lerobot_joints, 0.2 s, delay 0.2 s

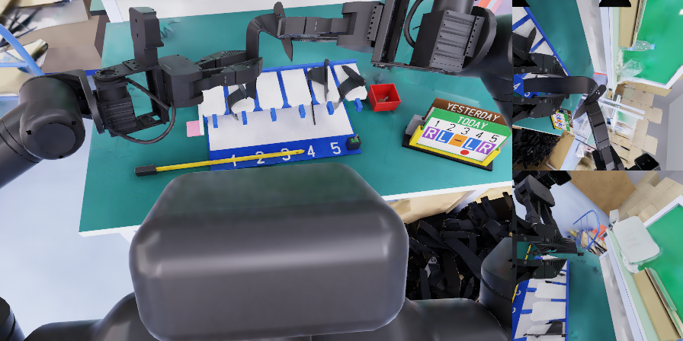R joints -46 -53 18 -124 -140 40 -55, 492 -89 389, 62 63 -46, 36 -76 -54, 23. L joints -60 58 -56 -124 94 25 9, 487 -21 328, 51 -82 -26, -78 -57 25, 32. Camera 5 4 775, 50 -4 -87, -7 -100 0
{"right_j1.pos": -45.9, "right_j2.pos": -52.7, "right_j3.pos": 18.0, "right_j4.pos": -123.9, "right_j5.pos": -139.6, "right_j6.pos": 40.1, "right_j7.pos": -55.0, "right_grip.pos": 21, "left_j1.pos": -59.8, "left_j2.pos": 58.0, "left_j3.pos": -56.5, "left_j4.pos": -123.8, "left_j5.pos": 93.7, "left_j6.pos": 25.2, "left_j7.pos": 9.0, "left_grip.pos": 30}

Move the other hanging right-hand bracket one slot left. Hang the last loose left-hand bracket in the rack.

{"right_j1.pos": -45.8, "right_j2.pos": -52.6, "right_j3.pos": 18.1, "right_j4.pos": -124.3, "right_j5.pos": -139.4, "right_j6.pos": 39.4, "right_j7.pos": -55.5, "right_grip.pos": 0, "left_j1.pos": -59.8, "left_j2.pos": 58.0, "left_j3.pos": -56.5, "left_j4.pos": -123.8, "left_j5.pos": 93.7, "left_j6.pos": 25.2, "left_j7.pos": 9.0, "left_grip.pos": 0}
